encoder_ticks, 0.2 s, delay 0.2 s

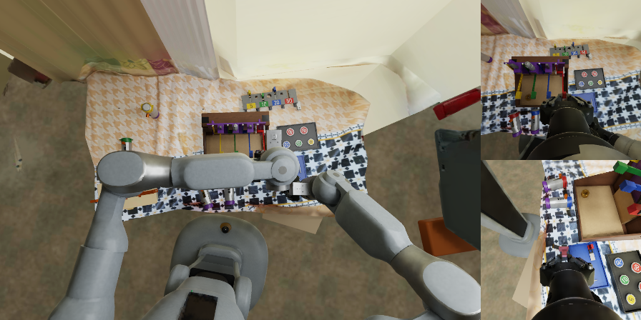R joints 26 41 -103 95 35 -11 -38, 395 -197 17, -5 35 -94, 99 16 1, 16. L joints -13 -85 61 -78 -157 1 -85, 504 -105 151, 25 5 -97, 21 -98 0, 14. Camera 364 -40 1082, 10 2 -99, 18 -98 0
2345,2514,876,3132,2452,1926,1611,16,1905,1082,2747,1165,259,2061,1079,14

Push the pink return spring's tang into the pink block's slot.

2396,2506,893,3134,2474,1929,1548,0,1905,1082,2747,1165,259,2061,1079,9
